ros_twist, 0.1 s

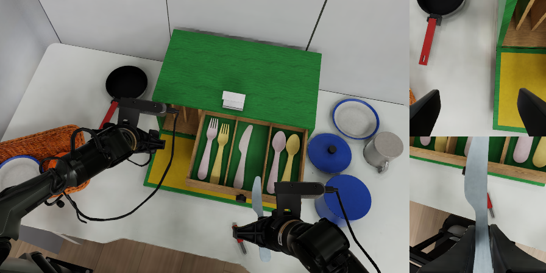R 179 -135 252, 27 26 -93, 23 -95 -20, 14. L 350 194 186, 49 11 -87, 6 -99 -9, 76. Camera 12 -48 990, 42 8 -91, 20 -98 0

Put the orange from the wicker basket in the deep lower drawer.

right_twist: {linear: {x: 0.101, y: 0.030, z: -0.001}, angular: {x: -0.11, y: -0.07, z: -0.27}}
right_gripper: {position: 0.000}
left_twist: {linear: {x: -0.001, y: 0.054, z: -0.043}, angular: {x: -0.06, y: 0.07, z: -0.14}}
left_gripper: {position: 0.087}
